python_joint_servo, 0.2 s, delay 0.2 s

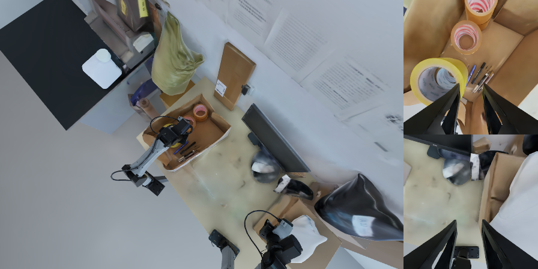R joints -13 77 99 -85 -7 -12, 274 -349 307, 48 2 -88, 3 -100 -1, 43. L joints -6 99 105 -82 -6 -21, 358 290 224, 25 8 -96, 27 -96 -1, 41. Camera 265 62 1235, 16 13 -98, 61 -79 0
right.servo_j([-0.219, 1.341, 1.731, -1.476, -0.123, -0.212])
right.gripper.move(0.043)
left.servo_j([-0.110, 1.734, 1.835, -1.428, -0.108, -0.367])
left.gripper.move(0.041)

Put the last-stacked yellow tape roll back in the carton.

right.servo_j([-0.219, 1.341, 1.730, -1.476, -0.123, -0.212])
right.gripper.move(0.044)
left.servo_j([0.036, 1.579, 1.757, -1.437, -0.183, -0.482])
left.gripper.move(0.042)
